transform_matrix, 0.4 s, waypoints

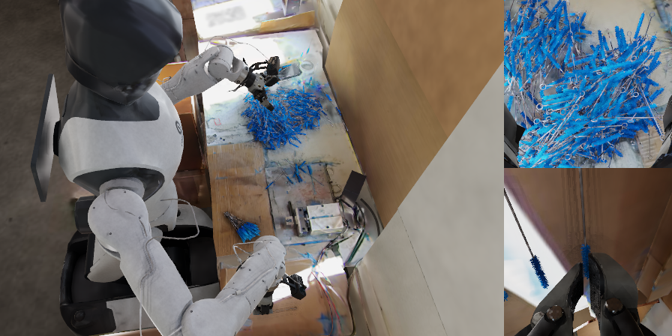R 298 -374 21, -10 -33 -94, 0 -94 34, 4. L 455 341 186, 78 -21 -59, -27 -96 -1, 120. Camera 239 -619 1202, 7 54 -84, 99 -13 0
right matrix: 0.995 0.004 -0.099 0.298 -0.030 -0.942 -0.334 -0.374 -0.094 0.335 -0.937 0.021; gripper: 0.004
left matrix: 0.567 -0.268 0.779 0.455 -0.166 -0.963 -0.211 0.341 0.807 -0.009 -0.591 0.186; gripper: 0.120

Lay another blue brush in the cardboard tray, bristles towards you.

right matrix: 0.995 0.003 -0.099 0.299 -0.030 -0.943 -0.331 -0.373 -0.094 0.332 -0.938 0.022; gripper: 0.014
